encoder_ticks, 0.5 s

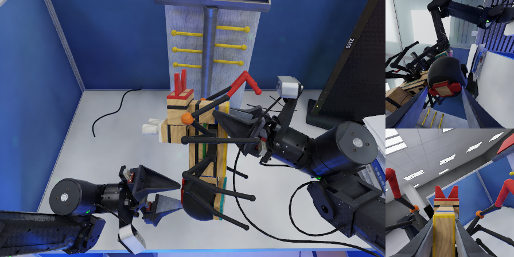R joints 22 68 46 45 -42 44, 296 -56 391, 38 89 27, 84 -21 -50, 31. L joints -28 98 31 94 67 62, 225 19 243, -10 -97 22, -9 -21 -97, 59. Camera -2 2 703, 65 -3 -76, -3 -100 1
2295,2824,2573,2560,1571,2546,31,1726,3164,2401,3117,2808,2755,59

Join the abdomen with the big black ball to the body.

2296,2824,2574,2556,1559,2545,0,1724,3171,2408,3088,2824,3019,58
